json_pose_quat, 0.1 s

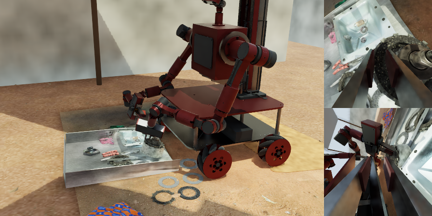R 412 -168 205, -6 98 -21, 29 -18 -94, 22. L 414 -28 113, -5 -60 -79, -86 43 -27, 18. Camera 949 1676 952, -32 -88 -34, -94 34 0
{"right": {"position": [0.412, -0.168, 0.205], "rotation": [0.626, -0.765, -0.133, -0.070], "gripper": 0.022}, "left": {"position": [0.414, -0.028, 0.113], "rotation": [0.181, 0.464, -0.826, 0.264], "gripper": 0.018}}

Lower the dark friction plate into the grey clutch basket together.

{"left": {"position": [0.414, -0.028, 0.114], "rotation": [0.179, 0.464, -0.827, 0.263], "gripper": 0.000}}
